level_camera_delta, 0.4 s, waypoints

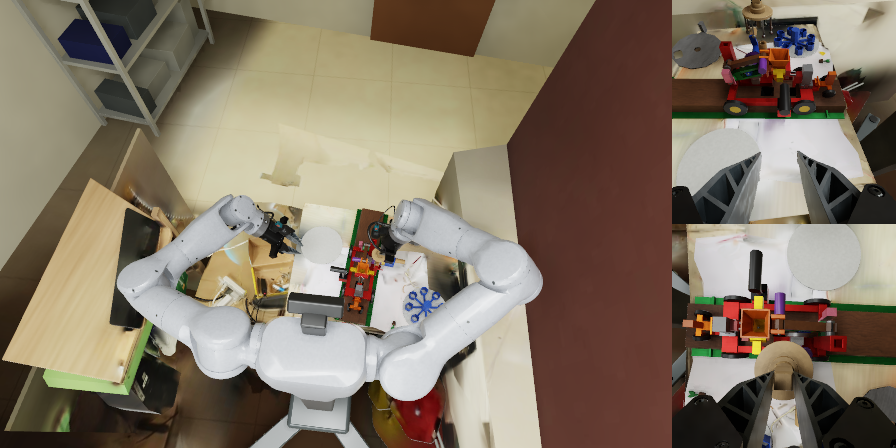R 170 1144 523, -23 97 6, 18 -1 98, 13. L -100 1164 537, 70 70 -13, -19 0 -98, 28. Camera 1355, 2 88 48, 100 -2 0

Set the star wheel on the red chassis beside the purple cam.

R499509499500499500487 L500501501500500500501
